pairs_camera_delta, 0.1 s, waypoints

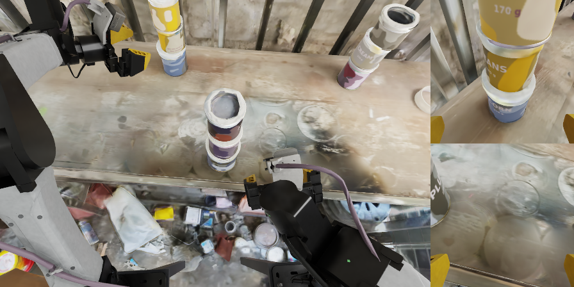R 136 69 523, -2 -46 89, 97 -21 -8, 93. L -196 -248 596, 76 -33 56, 57 74 -35, 93. Camera 571, 2 -41 -91

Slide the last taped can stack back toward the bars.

R: position x=+0 y=+15 z=+2 rotation rx=+3.3 ry=+2.6 rz=+0.8 grip=+1 | L: position x=+0 y=+0 z=+0 rotation rx=-0.2 ry=+0.4 rz=-0.2 grip=+1
